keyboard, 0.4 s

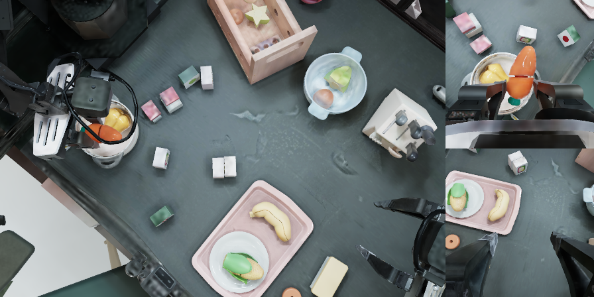R 212 542 -48, -64 70 32, 44 -1 90, 63. L -237 629 107, 34 92 -22, -3 -22 -97, 36. Camera 731, -1 99 13, 100 1 0

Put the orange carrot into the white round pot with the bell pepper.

L> a11 f20 w5 k1 l1 x36
